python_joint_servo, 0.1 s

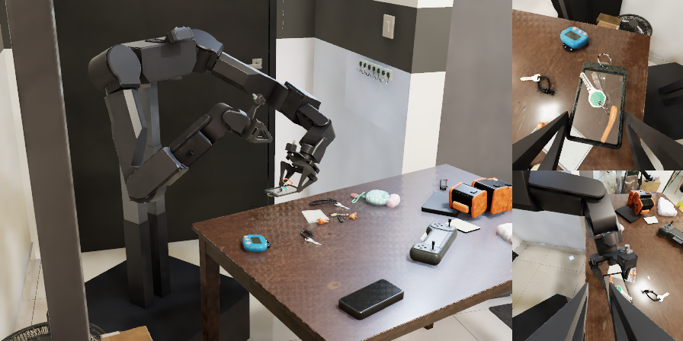R joints -26 9 29 -114 -39 14 75, 400 32 253, 42 73 -54, 87 -50 0, 26. L joints 59 -26 -69 59 38 -67 -18, 474 58 102, -11 -70 -70, -99 17 -1, 70. Camera 1364 -1482 802, -52 78 -34, 83 55 0
right.servo_j([-0.459, 0.161, 0.511, -1.988, -0.679, 0.248, 1.304])
right.gripper.move(0.026)
left.servo_j([1.021, -0.457, -1.209, 1.027, 0.666, -1.170, -0.312])
left.gripper.move(0.070)

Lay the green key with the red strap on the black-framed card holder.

right.gripper.move(0.027)
left.servo_j([1.015, -0.382, -1.221, 0.950, 0.613, -1.157, -0.274])
left.gripper.move(0.056)
